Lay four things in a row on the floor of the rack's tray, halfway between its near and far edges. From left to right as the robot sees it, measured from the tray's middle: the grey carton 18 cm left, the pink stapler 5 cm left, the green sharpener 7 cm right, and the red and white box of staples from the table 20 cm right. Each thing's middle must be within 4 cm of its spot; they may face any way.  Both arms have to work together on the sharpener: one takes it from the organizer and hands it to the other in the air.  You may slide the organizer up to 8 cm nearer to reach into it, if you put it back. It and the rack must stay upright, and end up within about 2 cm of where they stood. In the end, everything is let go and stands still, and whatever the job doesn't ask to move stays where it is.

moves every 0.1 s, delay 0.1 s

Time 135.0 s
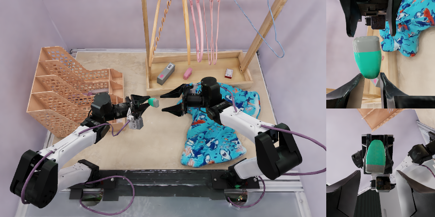C562 R495677352405524522506580440053 L487681358596510526506583445023

R484505506498503495500
R488505505498503496500
R495505505498503497500
R499506505498503497500
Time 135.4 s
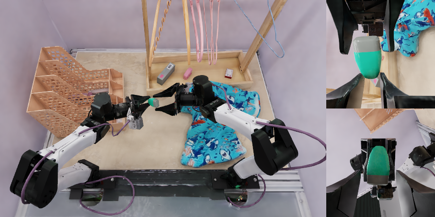C562 R490676352406525521508580440053 L487681358596510526506583445023

R501507504498503497492
R501506504498503497492
R502505504499503497484
R502505504499503498484
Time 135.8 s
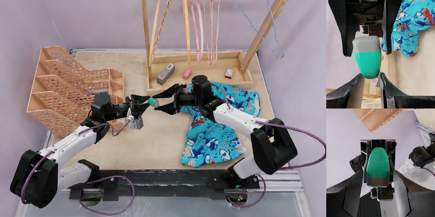C562 R490677352406526521509579439044 L487681358596510526506583444023

R501504503499503498484
R501503502499502499484
R501503501500501499492
R501502501500501499492
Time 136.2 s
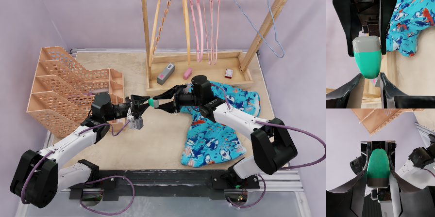C562 R490677352406527522509579439033 L487681357596510525506583444023

R501502501500501499492
R501502501
R501501501
hold
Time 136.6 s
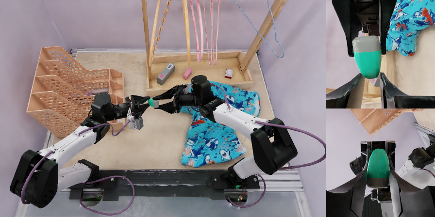C562 R490678352406528522509578438033 L487682357596511526506582443023

L500498501
L500498500
L500498501
L500498500
L500498500
L500498500
L500498500
L500498500
L500498500
L500497500501500500521
L500497500501500500521
L500498500501500500516
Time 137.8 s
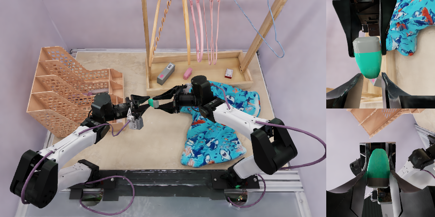C562 R490678353407529523509578438033 L486682357596511526506583444035

R499497497
R499496497501498502490
R499496497501498502490
R499496497501498502490
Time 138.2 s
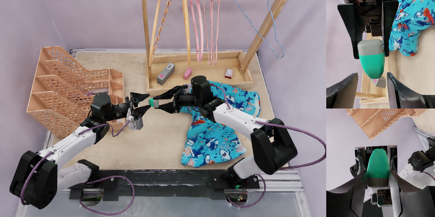C562 R490679353408530524509577437033 L486681357596510526506583445044

R499496497501498502490
R499496497
R499497498 L496503498499502500500
R500498499 L491504495498504501500
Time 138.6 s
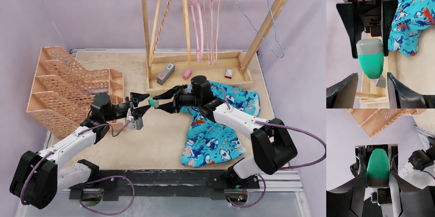C562 R490678353407529523509578438033 L487681357596510525506583445044

R505505499504499496490 L478505496498504500500
R511512498507500492490 L467505498498502499500
R521517498513500485490 L458507506494493497495
R532520499518501480490 L457510510490486494495
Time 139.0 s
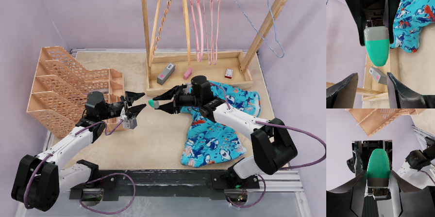C562 R490679352407530522512581442033 L480680358596508526507584446043

R545523503526504473490 L460515516483477490490
R554526506532505468490 L462516522479470486492
R560528507537506463490 L462517525477464484494
R565531507540507460490 L460517527476460483500
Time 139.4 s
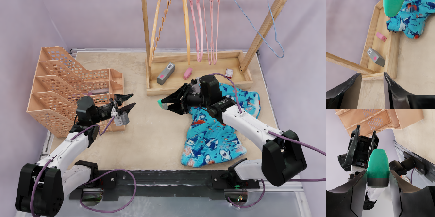C562 R501680352414539534527590465033 L468685362590507543524575438032

R567534507541508457490 L457518527476457482500
R568533508542508456490 L456519526476456482500
R567528510543508456490 L455520525475455482500
R567524512544509456490 L456521522475455481500
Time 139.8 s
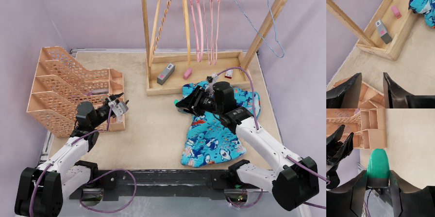C562 R519686351432544559558581506033 L457690369567508574559554440032

R566519512545509456490 L457524520474455481500
R565513513546508457490 L457522519475455482500
R562503516547508460490 L458519520476456482500
R560495518548507463490 L459517519477457483500
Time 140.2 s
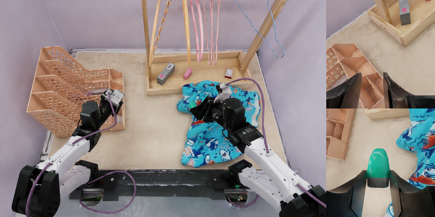C562 R533692351448537577580551530033 L448696372541519589583533455032

R561494530544509468490 L461518517478459484500
R562494541539511472490 L464517515479462485500
R557500556525513480490 L468515513482466487500
R548507563514512487490 L471513512485470488500
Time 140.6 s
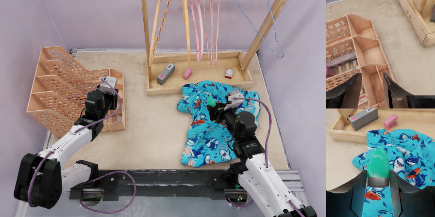C562 R553694360465516592593513533033 L440701377513534593597514481032

R540511568505511493490 L474510510488475491500
R538509570502511496490 L477508509490479493500
R531496575502512497490 L480503508494484495500
R527488580502512497490 L483500507496487497500
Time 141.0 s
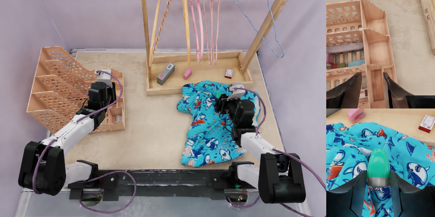C562 R567708381478526594598507520033 L436703381498546589600504500032

R515494579497512497490 L487499504498491498500
R509503575492512497490 L489499503499493499500
R502514565487510497490 L490499502500494499500
R497526556482508497490 L490499502500494500500
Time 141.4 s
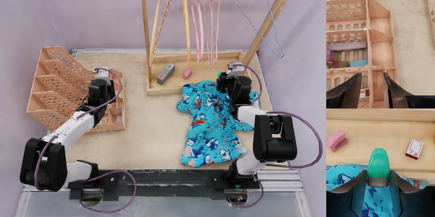C562 R569705403485527595599505515033 L435704381496547588600503503032

R497541543477507497490 L491499502500494500500
R498550536474506497490 L491499502500495500500
R499552528474506497490 L492498502500495500500
R499551525475505497490 L494498502500497500500
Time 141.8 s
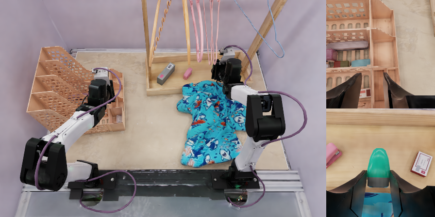C562 R566712420487542590599505512033 L434704381493547588600503506032

R500544519479505498490 L497498501
R501539516483505498490
R503536509486505498490
R504533506488505498490
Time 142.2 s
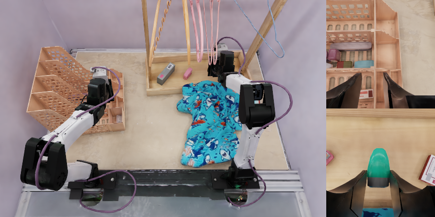C562 R564722428488556582599505511033 L432703382491547588600503508032

R504533503489504499490
R504532501490504499490
R504528501492504499490
R504524501493504499490
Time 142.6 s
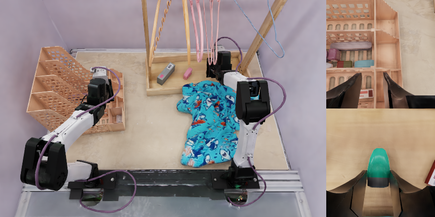C562 R564730429488563577599505511033 L432703382491547588600503508032

R504516501495504499490
R504510501497504499490
R504507500497504499523
R504507500497504499523
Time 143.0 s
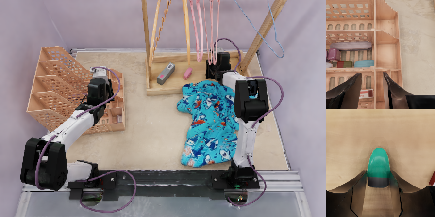C562 R564732429488564576599505511035 L432703382491547588600503508032

R504507500497504499519
R504507500497504499500
R504507500498504499500
R503508498498503500500
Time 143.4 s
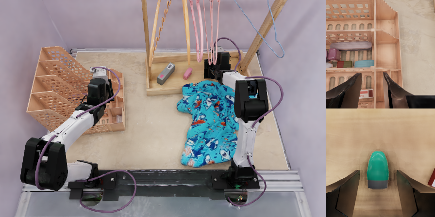C562 R565732430490564576599505509055 L432703382491547588600503508032

R502507498
R501504498
hold
hold
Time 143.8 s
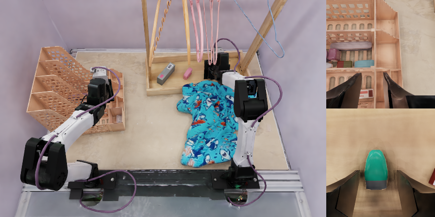C562 R565734429492566575600505507055 L432703382491547588600503509032

hold
R500493500502500500500 L501497504506500500500
R500486501504500500500 L501493508512499500500
R500469501509500500500 L502500507516499500500
R500453502514499501500 L501510503517498501500
R502435496521499502500 L500517500513498502500
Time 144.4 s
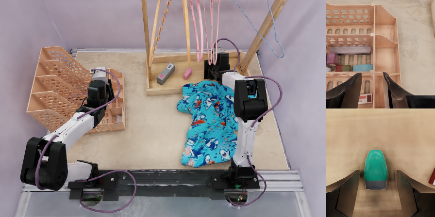C562 R565734429492565575600505507055 L432704383491541591600501509032

R504416494529499502500 L502519500509499502500
R507409484534498503500 L502516501506500501500
R508410476537497503500 L501516501505500501500
R510428461532496502500 L500516499502500501500
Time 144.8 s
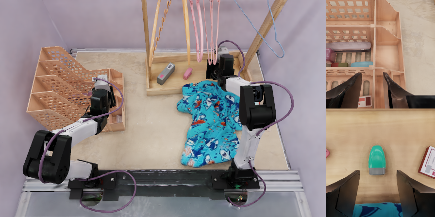C562 R566718422491548587600505508055 L432713382490537593600501510032

R511442451526495502500 L500516497501500502500
R508459439519494501500 L500509497
R504469431514492500500 L500505497
R500479425510490500500 L500502498502500502468
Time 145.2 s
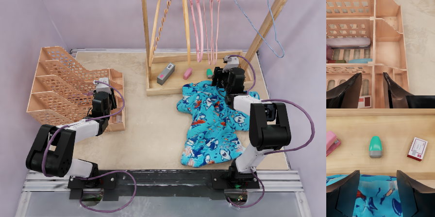C562 R569710406489536593599506510055 L432716382490537592600502510032

R497487422507488500500 L500502498501500502468
R492490421504485500500 L500503497500500502480
R486493419500481500500 L498504497
R480492425498479499500 L498504497
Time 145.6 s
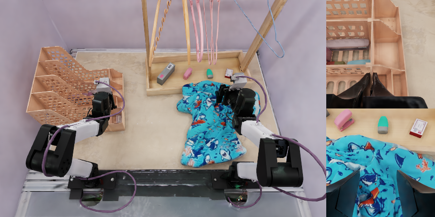C562 R568705378479529593598508520055 L433716382491536593600503508002

R477494430496477499500 L498504497
R477499440495478498500 L500502499500499500498
R479505446493480498500 L501501501
R482508456494483498500 L502500504500500499498
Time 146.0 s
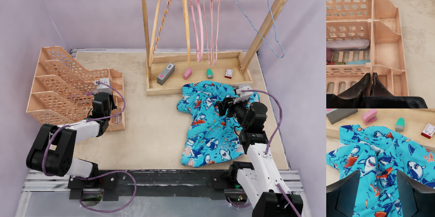C562 R564696363465525591594506534055 L433716382491535593600503508002

R485506464495486498500 L503499507
R490502475498490498500 L503500509500499499498
R493497483500493498500 L502500511
R496496491501495498500 L503500512
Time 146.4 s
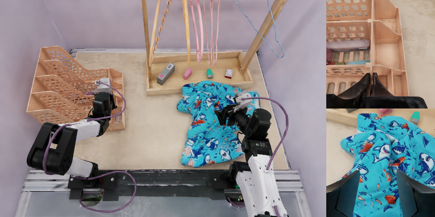C562 R561696354457527586590507543055 L433716383490534593599504509002

R497496495502496498500 L503500512
R498495498502496498500 L503500512499500498498
R499493498503497498500 L503500512
R499493499503497498500 L504500512499500497498
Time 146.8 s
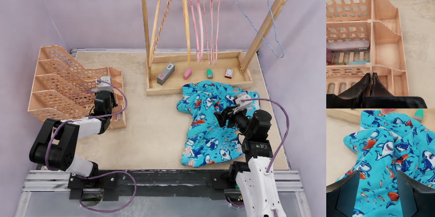C562 R560697352455529585589508545055 L432716386488533593599505511002

R499492499504497498500 L504500512
R499493499503497499500 L505500512
R499495499503498499500 L505500513498501497498
R499496500 L506500513498501497498
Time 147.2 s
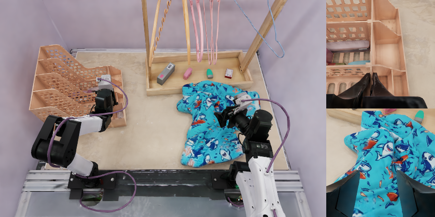C562 R560696352454528584588506546055 L432716387486533593599505513002

R499498500 L505500513498501497498
L505500512498501498498
L505500512498501498498
L505500513498501497498
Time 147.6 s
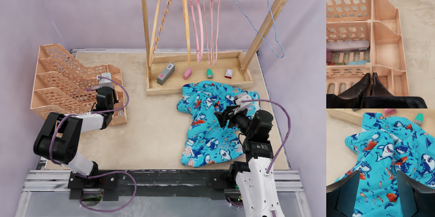C562 R560695352453527584588505547055 L432716390484533593599505515002

L506500513498501497498
L506500513499502497498
L505500513499502498498
L505500513499502498498
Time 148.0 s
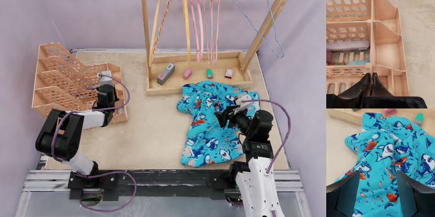C562 R560695352453527584588505547055 L432716392483533593598505517002

L506500514498502497498
L506500514498502497498
L505501514498502497498
L505501513498502497498
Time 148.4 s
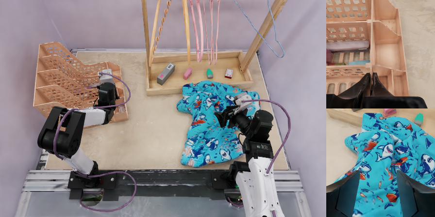C562 R560695352453527584588505547055 L432716395481533592598505518002

L506501513498502497498
L506501514498502497498
L506501514498502497498
L506501514498502497498
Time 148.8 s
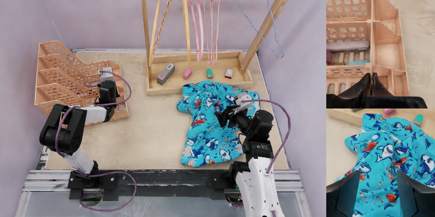C562 R560695352453526585588505547055 L432716397480533592598505520002

L506501513498503497498
L505501513498503497498
L506501513498503497498
L506501514498503497498
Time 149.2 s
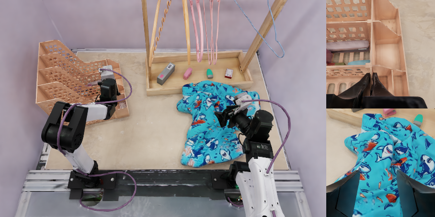C562 R560695352454526585588505547055 L432716399478533592598505521002

L506501514498502497498
L505501514498503497498
L506501514498503497498
L506501514498503497498
